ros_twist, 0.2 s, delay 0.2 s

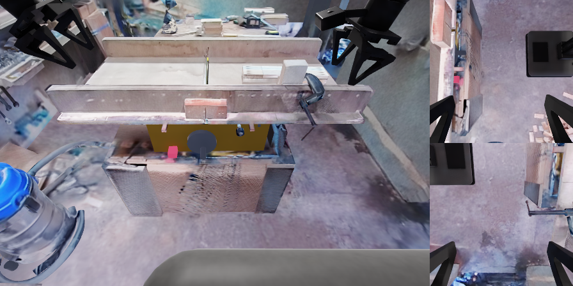R 513 -228 311, 0 15 -99, 100 0 0, 89. L 513 350 348, 0 -56 -83, -100 0 0, 89. Base. Camera 64 61 535, 70 0 -72, 0 -100 0

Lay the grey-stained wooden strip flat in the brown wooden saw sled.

right_twist: {linear: {x: 0.000, y: 0.000, z: 0.000}, angular: {x: 0.00, y: 0.00, z: 0.00}}
right_gripper: {position: 0.089}
left_twist: {linear: {x: 0.000, y: 0.000, z: 0.000}, angular: {x: 0.00, y: 0.00, z: 0.00}}
left_gripper: {position: 0.089}
cmd_vel: {linear: {x: 0.048, y: -0.013}, angular: {z: 0.00}}
